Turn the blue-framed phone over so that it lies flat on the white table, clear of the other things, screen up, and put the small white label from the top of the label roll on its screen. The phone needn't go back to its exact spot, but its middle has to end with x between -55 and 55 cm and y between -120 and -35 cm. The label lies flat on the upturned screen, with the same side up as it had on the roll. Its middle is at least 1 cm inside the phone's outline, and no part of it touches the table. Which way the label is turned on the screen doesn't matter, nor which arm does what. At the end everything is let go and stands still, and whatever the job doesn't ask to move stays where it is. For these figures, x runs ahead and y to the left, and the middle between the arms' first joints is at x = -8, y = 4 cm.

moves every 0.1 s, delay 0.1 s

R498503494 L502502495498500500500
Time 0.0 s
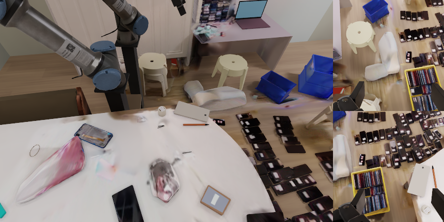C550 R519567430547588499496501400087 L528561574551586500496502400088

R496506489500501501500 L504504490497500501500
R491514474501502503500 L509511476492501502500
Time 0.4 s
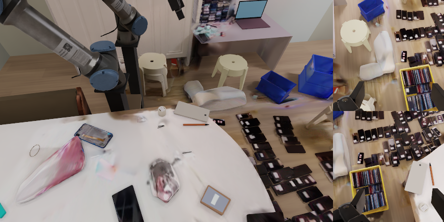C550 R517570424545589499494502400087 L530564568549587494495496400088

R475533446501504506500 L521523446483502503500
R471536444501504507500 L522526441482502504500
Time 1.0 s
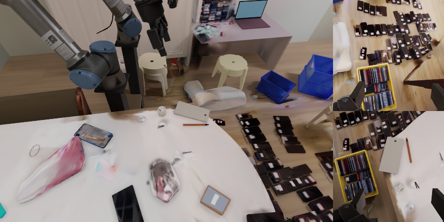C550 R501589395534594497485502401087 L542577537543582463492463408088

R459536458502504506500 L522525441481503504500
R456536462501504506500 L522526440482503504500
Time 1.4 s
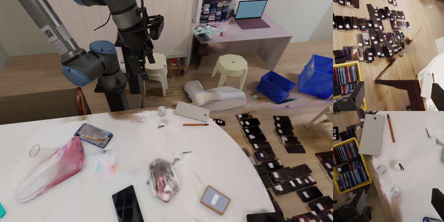C550 R486602380526597497480503402087 L551586516538573443490442419088

R450535471501505507500 L521525441481502504500
R447535474501504507500 L519522448484502503500
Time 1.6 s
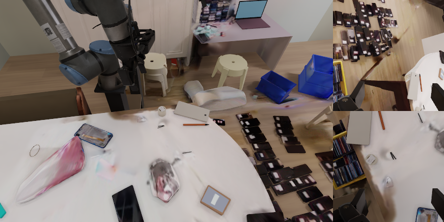C550 R477608375521598497476502403087 L555591505535566434491432427088

R445535477501505507500 L516520455486502503500
R442536480502505507500 L512513469490502502500
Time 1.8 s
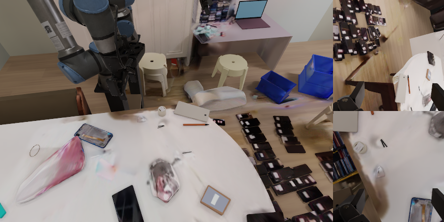C550 R467615370516599497473502404087 L559595495533560427491425435088

R440536483502505506500 L507510479493501502500
R437537486501504506500 L503504492497501501500
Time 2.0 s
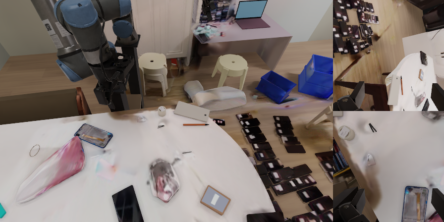C550 R456621366512599498470502405087 L561597490531555423491421440088

R435538489501504507500 L501502497
R436545492501504507500
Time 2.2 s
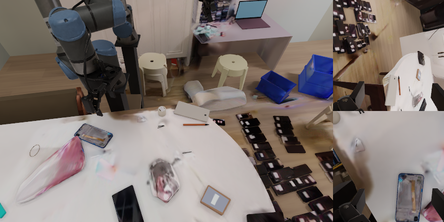C550 R445628364508600499467501405087 L561598488531554422492420441088

R438552495501504506500
R451553498501503504500
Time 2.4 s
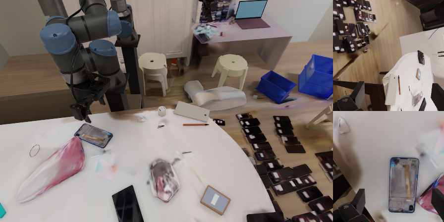C550 R433637362504600499465500406087 L561598488531554422492420441088

R463549499501503504500
R481534500
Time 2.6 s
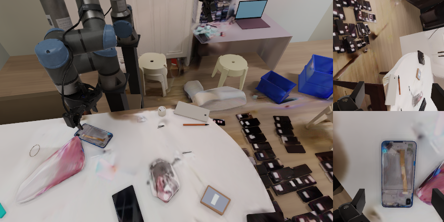C550 R424646362501600500463500407087 L561598488531554422492420441088

R490521500
R498508500
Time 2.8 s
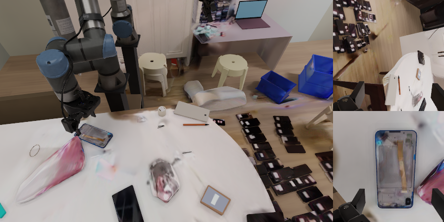C550 R421652362500600500462500408087 L561598488531554422492420441088

R499504500
hold
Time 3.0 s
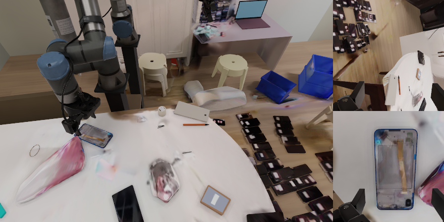C550 R420654362500600500462500408087 L561598488531554422492420441088

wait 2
R503505499
R505510498
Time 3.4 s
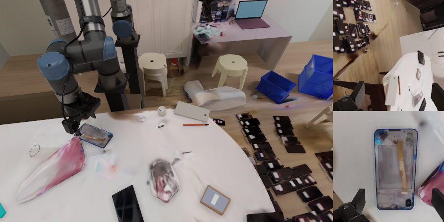C550 R420654362500600500462500408087 L561598488531554422492420441088

R512520495
R516527493
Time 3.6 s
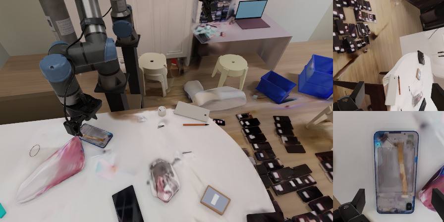C550 R422656361500600500462500408087 L561598488531554422492420441088

R516529494
R512525496
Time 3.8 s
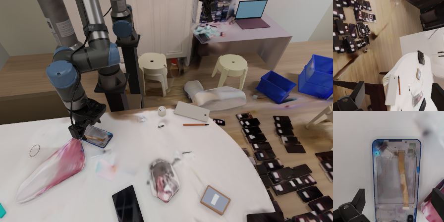C550 R425662360500600500462500408087 L561598488531554422492420441088

R506519498
R503516499
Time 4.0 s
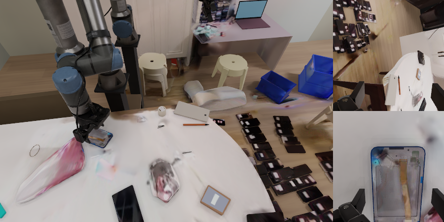C550 R427666359500600500462500408087 L561598488531554422492420441088

R500511500
R500508500
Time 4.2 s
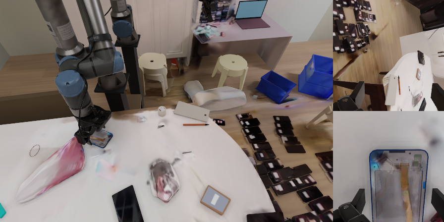C550 R427669359500600500462500408087 L561598488531554422492420441088

R500504500
hold
